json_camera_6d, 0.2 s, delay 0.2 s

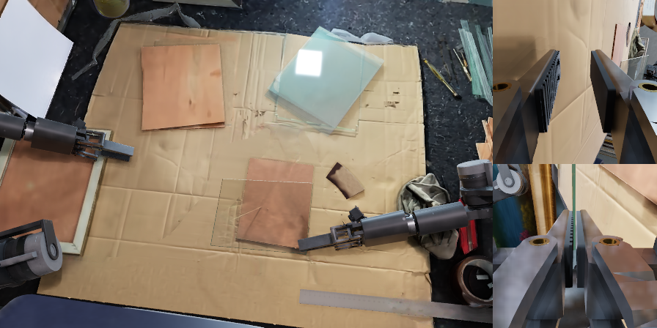R 119 160 920, -96 22 17, 25 40 88, 2. L -274 -24 1047, 89 22 39, 45 -38 -81, 23. Camera 975, 0 -44 -90
{"right": {"position": [0.119, 0.160, 0.920], "rotation": [-0.128, -0.888, 0.441, 0.249, 0.402, 0.881], "gripper": 0.002}, "left": {"position": [-0.274, -0.024, 1.047], "rotation": [0.032, -0.900, 0.435, 0.446, -0.377, -0.812], "gripper": 0.023}}

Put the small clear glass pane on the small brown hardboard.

{"right": {"position": [0.139, 0.151, 0.933], "rotation": [-0.135, -0.887, 0.441, 0.248, 0.401, 0.882], "gripper": 0.000}, "left": {"position": [-0.274, -0.024, 1.047], "rotation": [0.032, -0.900, 0.434, 0.448, -0.375, -0.812], "gripper": 0.024}}
